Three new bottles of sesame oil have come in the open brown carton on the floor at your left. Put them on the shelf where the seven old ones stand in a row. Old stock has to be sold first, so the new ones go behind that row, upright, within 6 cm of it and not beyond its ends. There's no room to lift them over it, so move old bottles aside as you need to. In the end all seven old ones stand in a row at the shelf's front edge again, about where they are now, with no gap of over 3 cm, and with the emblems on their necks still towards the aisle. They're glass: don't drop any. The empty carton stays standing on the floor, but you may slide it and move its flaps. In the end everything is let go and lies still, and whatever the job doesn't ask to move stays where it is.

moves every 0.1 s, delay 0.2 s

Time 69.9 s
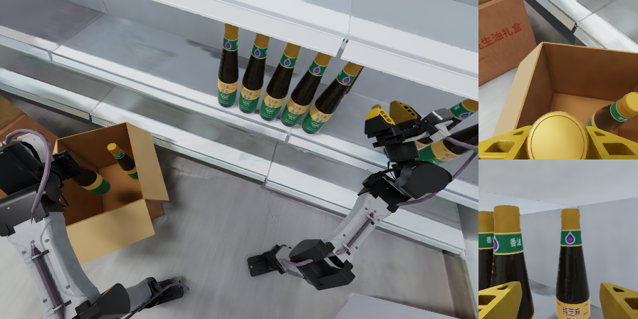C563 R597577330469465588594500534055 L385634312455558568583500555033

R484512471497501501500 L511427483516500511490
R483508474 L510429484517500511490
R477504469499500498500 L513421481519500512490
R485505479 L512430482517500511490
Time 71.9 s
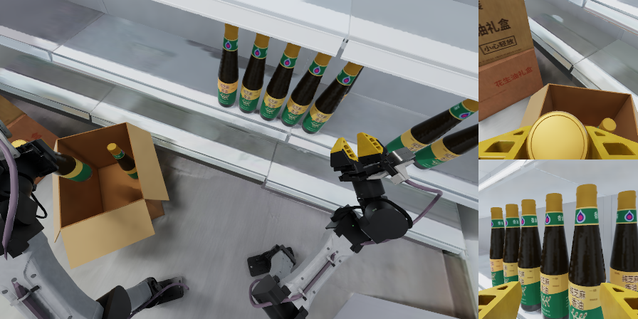C563 R574587313467467588593502536055 L391606304449540576583500556033

R488510497 L518438477517501511490
R482512495 L528447485515506510490
R471519494499498499500 L542450488515511509490
R463520490502498497500 L553448489516515509490
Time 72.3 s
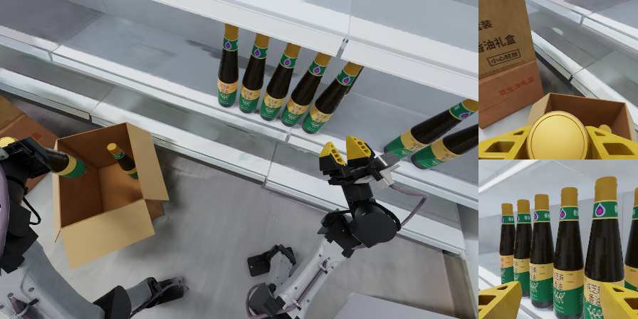C563 R569591313466467588593504537055 L392600302448536578583500555033

R473513491503500496500 L548448485516513508490
R475515493503501496500 L550450484516514508490
R473517494502501497500 L551454486516515507490
R468522494501500498500 L555458489515517506490
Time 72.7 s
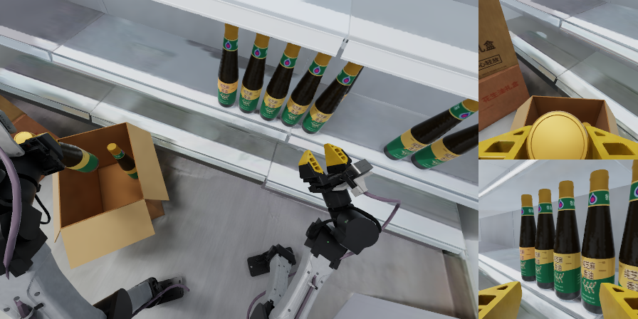C563 R557595309461467586591502542055 L403598305458533584589500545033

R479514494503502497500 L545460487514514506490
R481513494504503497500 L545462488514514505490
R477518495502503498500 L547462489514515505490
R469522494501501498500 L552462489514517505490
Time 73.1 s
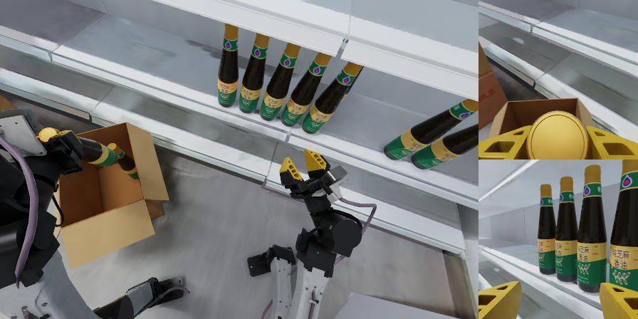C563 R546601307458467584589502546055 L415596308470531590595499532033

R482515496502504498500 L542461486515514505490
R485515498502506498500 L541461485515514504490
R480519497501505499500 L544461485515515504490
R473523495501503499500 L549462486515517504490
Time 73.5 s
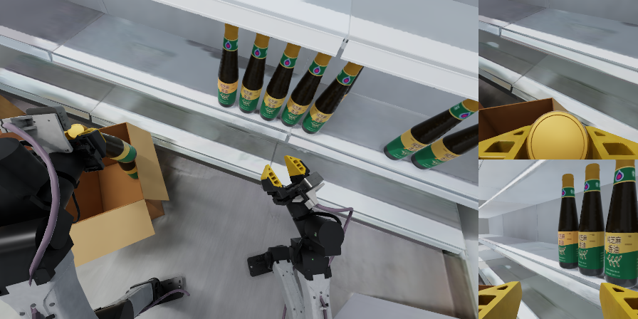C563 R535606304453466582587501550055 L427597312483531594598498519033

R486516498501506499500 L540462484515514503490
R487516499501507499500 L537465483513514503490
R481516497502505499500 L537467483512515503490
R472523496501502498500 L542469486512518503490
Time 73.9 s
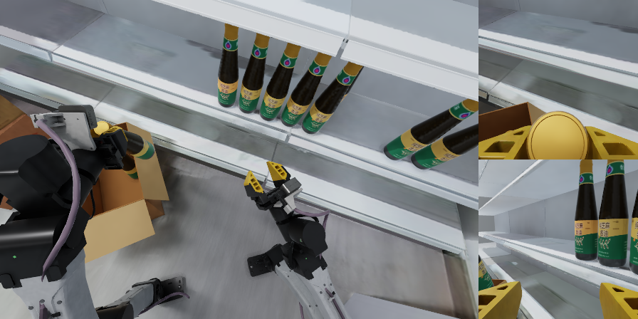C563 R525612302452466581585501552055 L438597314496530595600498505033

R480521501499504497500 L536469486512515503490
R478524502498504497500 L533475488510515503490
R474522499499502498500 L531480490508516503490
R468526497 L533485493506517503490
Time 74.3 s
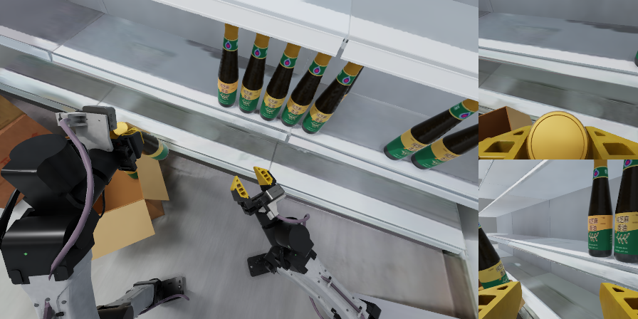C563 R516617300451465580585501553055 L448598315508530595600499492033

R476523499499501496500 L529484493506515503490
R476523502499500496500 L530489495504517503490
R473521502501498498500 L532490495504518504490
R470521501500496498500 L531487493505518504490
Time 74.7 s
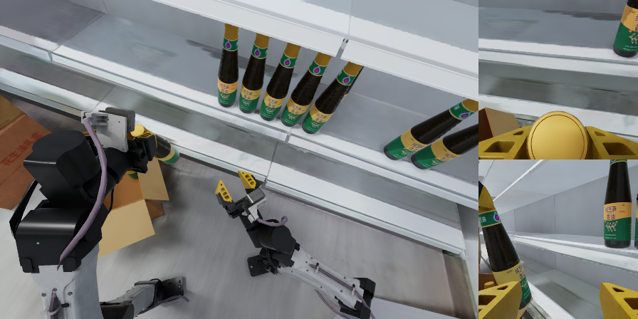C563 R506623299450466580585502553055 L455603317519537591598499480033

R470524507500495496500 L535486494505521503490
R475518512500494497500 L537486494505523503490
R482511509501494498500 L532479492508520502490
R484508511501492500500 L535481493507521502490
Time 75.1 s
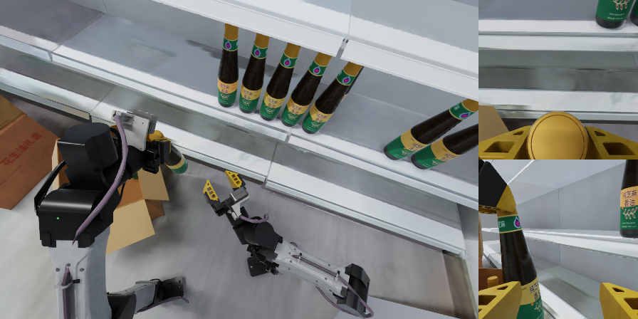C563 R496630303448468579584500555055 L463613320531549581594498466033

R485503511502491502500 L535481492507521502490
R485503511501491501500 L533480493508520501490
R488499504501492501500 L532479491508517500490
R494492498502493503500 L529477488509514500490
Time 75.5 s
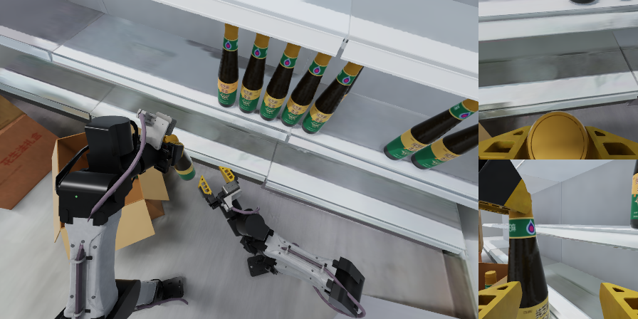C563 R492635308445470578582499557055 L471620322541557571587497452033

R497487496503494504500 L527474486509513499490
R498488497503495503500 L523472486510511499490
R499489498503496503500 L519473488510510498490
R499489498502496503500 L518472489510509498490
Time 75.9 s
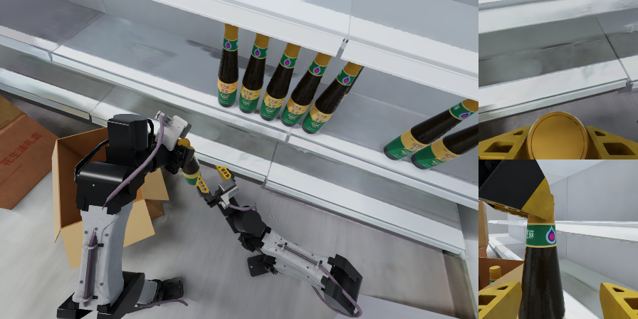C563 R491635308443471577581499559055 L477624321546561565583497444033

R499490498502496502500 L516473490510508498490
R499490498502496502500 L516474490509508498490
R499490498502496502500 L515473490509507498490
R499490498502497502500 L514473490509507497490
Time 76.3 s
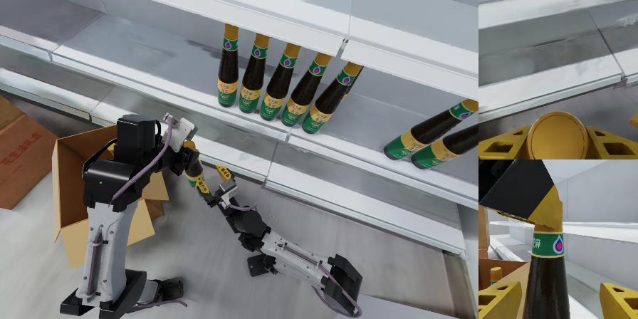C563 R491635308443470576580499560055 L480625321548562562581497441033

R499490498502497502500 L512470491511506497490
R499490498502497502500 L509468491511505497490
R499490498502497502500 L508468491511505497490
R499490498502497502500 L507468492511504497490
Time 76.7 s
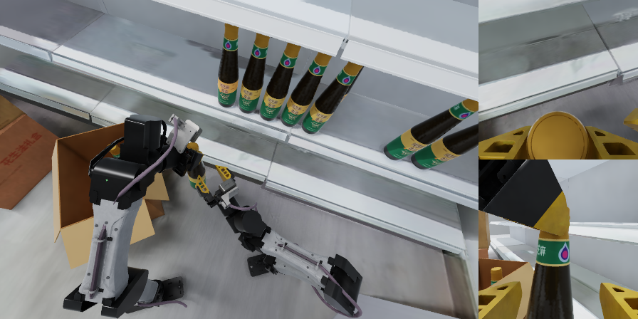C563 R491635308443470576580499560055 L482626320548564560579497439033

R499490498502497502500 L507468492511504496490
R499490499502497502500 L507468492511504496490
R500492499501498502500 L507468491511504496490
R500495499 L507468491511504496490
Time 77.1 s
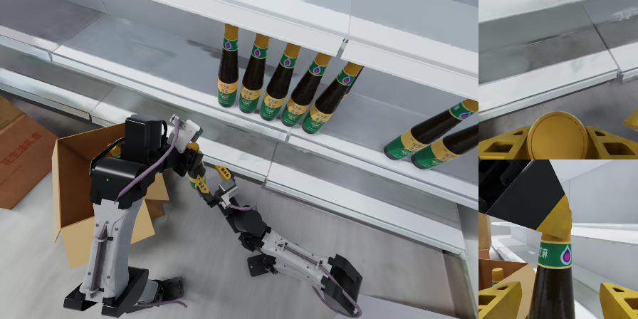C563 R490634308442469575579499561055 L482627320548564560579497439033

R500497499 L507468491511504496490
R501497499 L507468491511504496490
R501497499 L507468491511505496490
R500497499 L506470491510504497490
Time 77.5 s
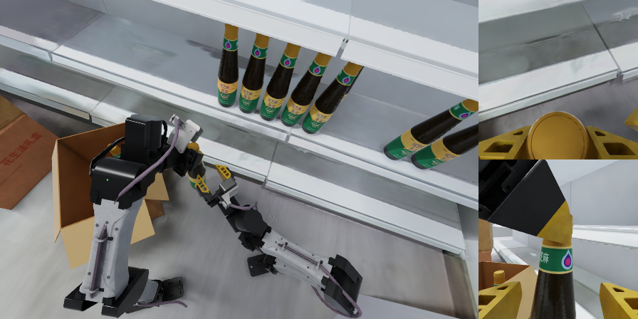C563 R490633308442468575579499561055 L482626321548564560579497439033

R501497499 L504474490509504497490
R501497499 L504479491507503497490
R501497499 L503481491506503498490
R501497499 L503482490506503498490
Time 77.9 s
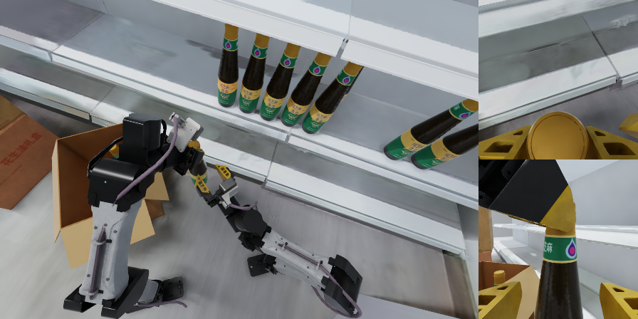C563 R490633308442468575579499561055 L483623321550561562579499438033

R501497499 L503482490506503498490
R501497499 L503482490505503498490
R501497499 L503482490505503498490
R501497500 L503482490506503498490
L503483491506503498490
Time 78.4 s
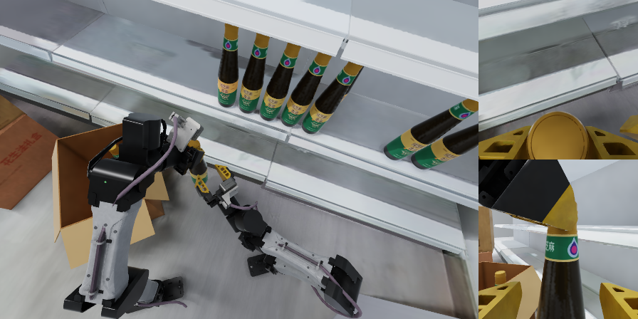C563 R490633308442468575579500562055 L483623321550561562579499438033

L503483491505503498490
L503484490505503498490
L503483490505503498490
R500500500501500500521 L509482479505503498490
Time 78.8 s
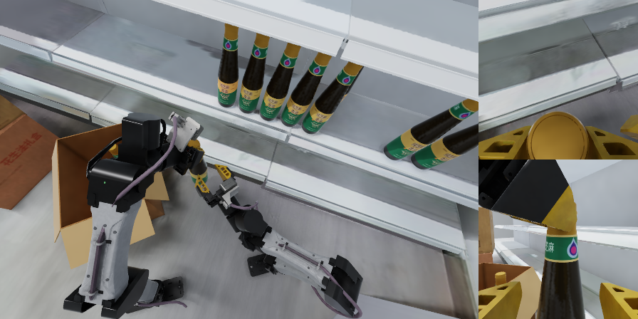C563 R490633308442468575579500562055 L483623321550560562579499438033

R500500500501500500521 L514480471506503497490
R500500500500500500510 L516479465506503497490
L508479471505501497490
L505483477504499497490
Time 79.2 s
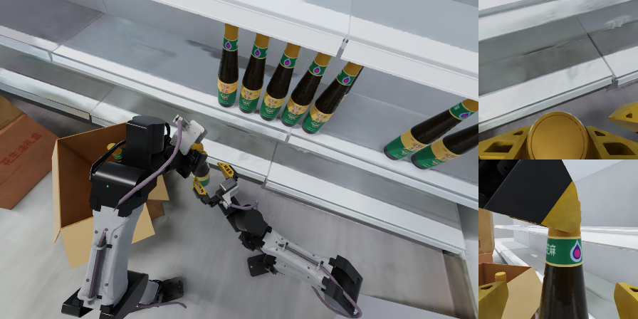C563 R490633308441468574579500562075 L487622316552559561576500435033

L504489482503498498490
L505492483502498499490
L504491483502498498490
L502489484503498498490
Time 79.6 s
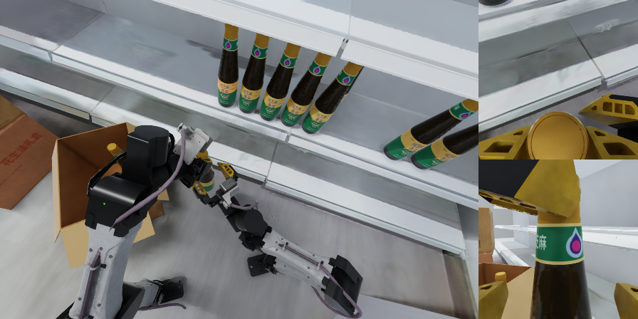C563 R490633308441468574579500562075 L490620311553558562576500435033

L501488485504498498490
L502487486504498498490
L501488486503498498490
L500489488503498498490
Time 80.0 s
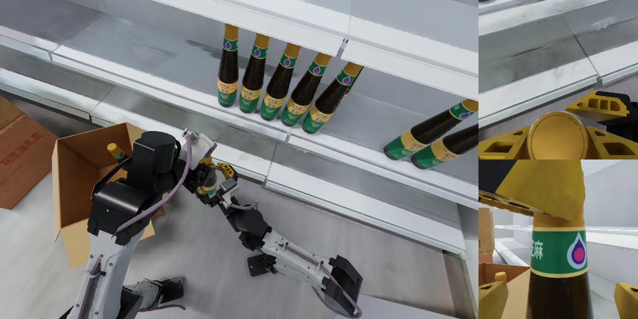C563 R490633308441468574579500562075 L493620308553558562576501435033

L498490490503498498490
L497491492503498498490
L496490493503498498490
L496489493503499498490
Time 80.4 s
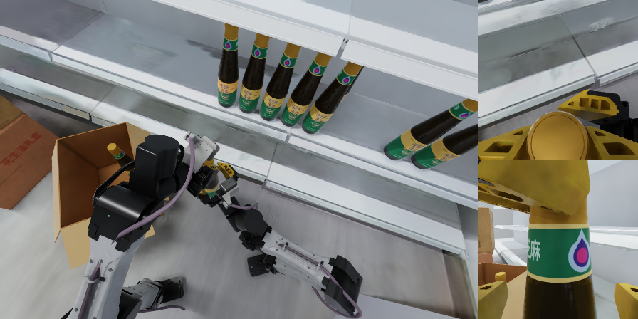C563 R490633308441468574579500562075 L493620307552559562576501435033

L497489493503499498490
L497489493503499498490
L497488493503499498490
L497489493503499498490
R500500500500500500460 L497489493503499498490
R500500500500500500460 L497489493503499498490
R500500499500500500460 L497488493503499498490
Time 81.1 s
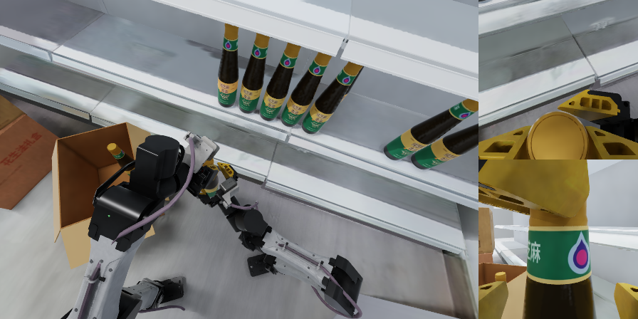C563 R490633308441468574579500562055 L493620307552559562576501435033

R500500499500500500460 L497489493503499498490
R500500499501500500460 L497489493503499498490
R500500499501499500460 L497489493503499498490
L497489493503499498490
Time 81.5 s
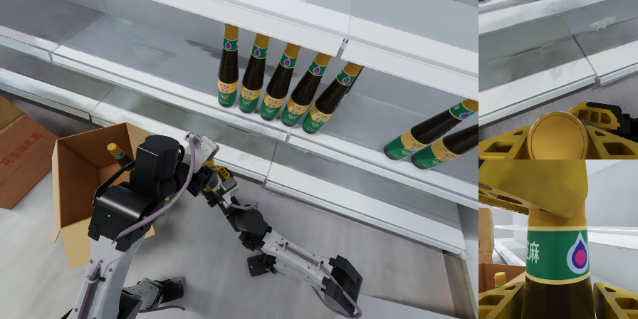C563 R491633308442468575579500562045 L493620307552559562576501435033

L497489493503499498490
L497490494503499498490
R500503501 L497492495503500498490
R501504501 L498493496
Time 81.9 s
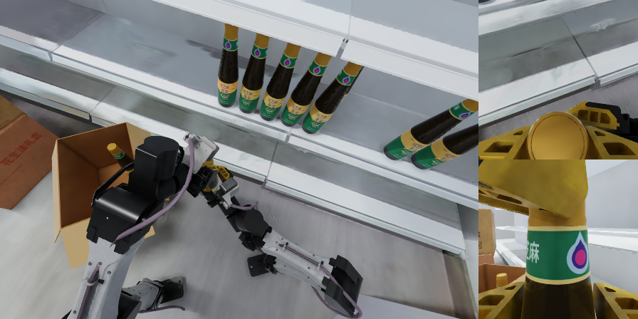C563 R490632307441467573578499563045 L493619306552558563577501436033

R501504502 L499494497
R501505502 L500494497
R501505502 L500494497
R501505502 L500494497
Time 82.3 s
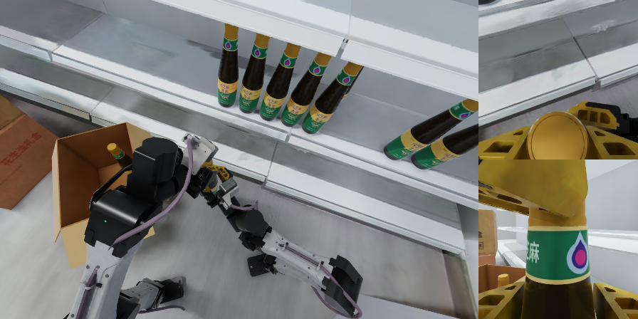C563 R490631307440466573578499563045 L493619306552557564577501436033

R501505502 L500494497
R501505502 L499494497
R501505502 L499494497
R501505502 L500494497
R501505502 L500494497
R501505502 L499494497
R501505502 L499494497
R501505502 L500494497
R501505502 L500494497
R501505502 L500494497
R501504502 L500494497
R501504502 L499494497
R501504502 L499494497
R501504502 L500494497
R501504502 L500494497
R501504502 L500494497
R502496501500501501490 L500494497502501499533
R504488499501501503490 L500493497502501499533
R503486499502501503490 L499495497501501499527
R502470492506498506490 L500509502496500501500
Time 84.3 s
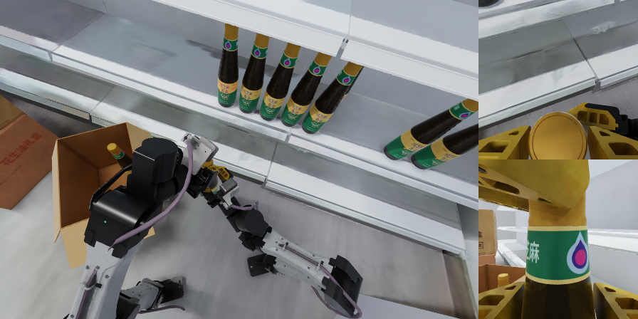C563 R491636309442471576579500561045 L493615305553553566577503436064

R501463489508496507490 L494527501493500503500
R500463488509496507490 L484536494491499503500
R500463488509496507490 L476540484491499504500
R499463488509496506490 L481534489492499504500
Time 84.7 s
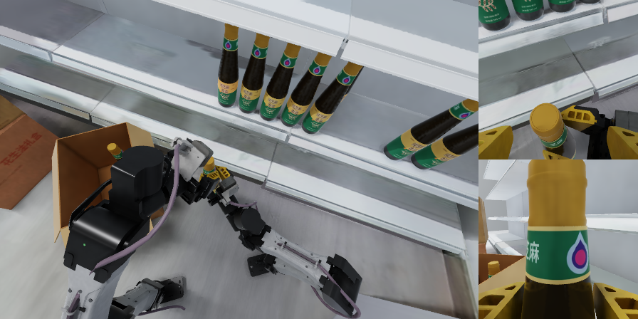C563 R491638310443474578581501559045 L490612300554549568577503437065

R511454487510499506490 L479536504492496504500
R524446486510503506490 L474542520490492504500
R536435484511506507490 L467548528488488504500
R530432483513504509490 L478542523488492504500
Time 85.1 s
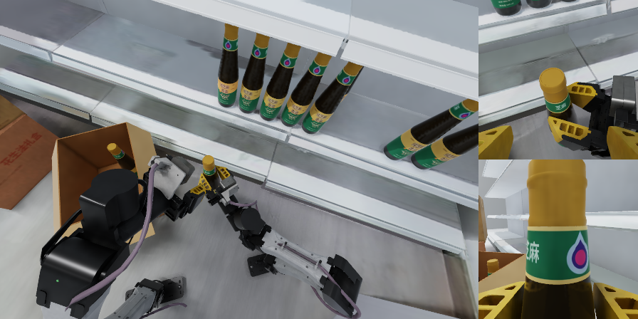C563 R493640310444478580582500558045 L481614295550547573581503442065

R520436484514501509490 L489535516490496504500
R521435485514502507490 L484533519490494503500
R529430484513504506490 L473537527490489503500
R527427483514503508490 L478537526489490503500
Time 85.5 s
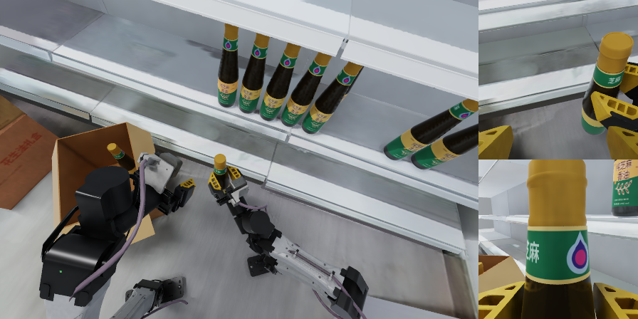C563 R500636310450478584586499551045 L475618298544548576586502449065

R520426482516500511490 L487536519488494503500
R523427482515501509490 L482537523488491502500
R519437483513500507490 L482537523489491502500
R529429481514503507490 L474541528488488502500
